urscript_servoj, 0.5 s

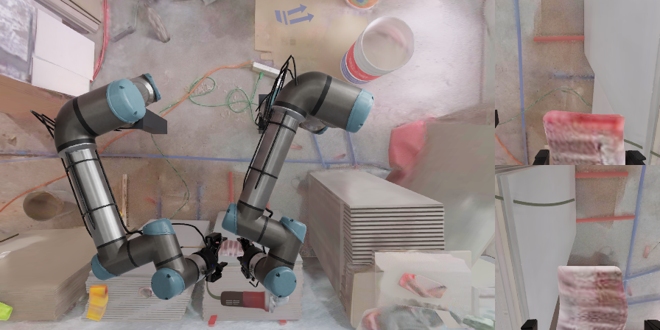R joints 112 -69 64 -94 -67 -66, 541 127 180, 0 42 -91, -100 0 0, 80. L joints 68 -85 83 -96 -108 67, 540 181 162, 0 -34 -94, 100 0 0, 61. Camera 245 186 1183, 0 2 -100, 1 100 2
servoj([1.9614, -1.2093, 1.1099, -1.6460, -1.1747, -1.1465]) # right
rq_move(21) # right
servoj([1.1799, -1.4757, 1.4523, -1.6766, -1.8936, 1.1609]) # left
rq_move(78) # left

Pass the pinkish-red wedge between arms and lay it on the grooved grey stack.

servoj([1.9642, -1.2109, 1.1440, -1.6788, -1.1749, -1.1414]) # right
rq_move(19) # right
rq_move(196) # left
